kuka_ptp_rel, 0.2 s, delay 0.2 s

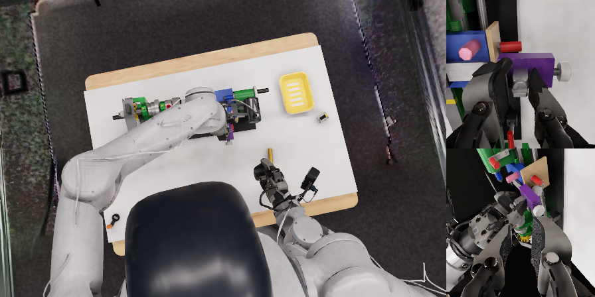R joints -130 -47 68 -127 38 -11 -28, 265 -191 156, 88 16 -44, -47 24 -85, 19. L joints 11 -94 12 -57 22 -26 -52, 393 -111 118, -2 -25 -97, -100 5 1, 14. Camera 155 -49 1361, 14 -3 -99, -20 -98 0

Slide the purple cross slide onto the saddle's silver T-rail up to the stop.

R: PTP_REL {A1 -0.01, A2 -0.10, A3 -0.01, A4 -0.17, A5 0.04, A6 0.10, A7 -0.17}
R: GRIP(18.0)
L: PTP_REL {A1 -0.02, A2 -0.03, A3 0.00, A4 0.14, A5 -0.02, A6 -0.14, A7 0.01}
L: GRIP(0.0)
